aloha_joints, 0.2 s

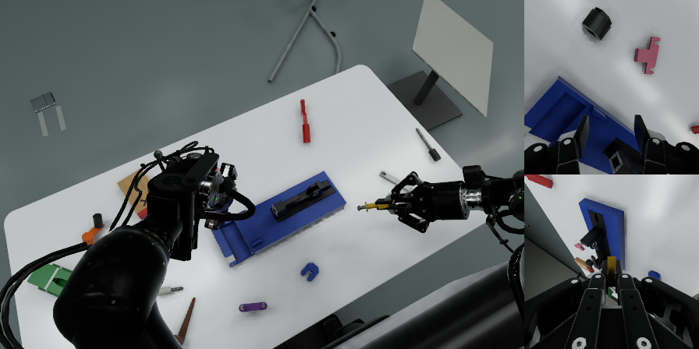R joints 19 -75 21 125 9 -2 3, 270 -200 126, 52 57 -64, -81 8 -58, 10. L joints -97 13 35 -66 -37 -5 36, 444 96 97, 19 -23 -95, 70 -65 30, 54. Camera 136 167 847, 40 -20 -89, -45 -89 0
[-1.701, 0.225, 0.611, -1.153, -0.638, -0.085, 0.626, 0.61, 0.325, -1.315, 0.371, 2.180, 0.164, -0.043, 0.058, 0.12]

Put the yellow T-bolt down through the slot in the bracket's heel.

[-1.735, 0.190, 0.704, -1.138, -0.556, -0.156, 0.580, 0.62, 0.395, -1.341, 0.398, 2.159, 0.068, -0.018, -0.048, 0.00]
